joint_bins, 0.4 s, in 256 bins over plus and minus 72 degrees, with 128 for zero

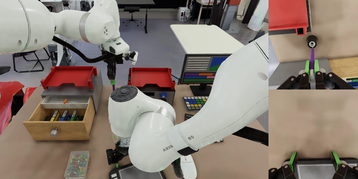R joints -1 18 58 -129 -23 137 56, 293 35 5, 0 0 -100, 31 -95 0, 79. L joints -33 23 8 -85 -3 108 66, 608 107 161, 0 1 -100, -100 0 0, 11. Camera -9 15 598, 78 -1 -62, -1 -100 0

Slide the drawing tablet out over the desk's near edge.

120 118 137 129 141 122 119 233 128 128 128 127 128 129 128 0
